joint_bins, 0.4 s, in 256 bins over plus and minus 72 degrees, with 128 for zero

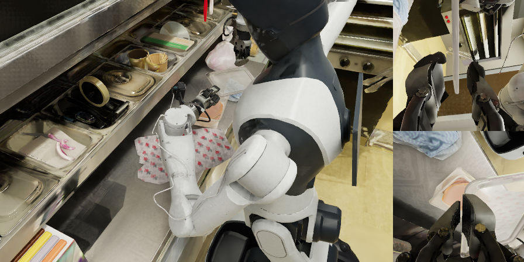R joints -63 45 69 -118 -150 45 -67, 257 -394 190, -1 14 -99, -80 59 10, 1. L joints 52 -79 -41 -100 -21 8 -50, 282 -187 176, -20 -98 -1, -23 4 97, 23. Camera -47 676 843, 31 -65 -69, -90 -43 0

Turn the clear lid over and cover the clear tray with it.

128 128 128 128 128 128 128 39 128 128 128 128 128 128 127 0
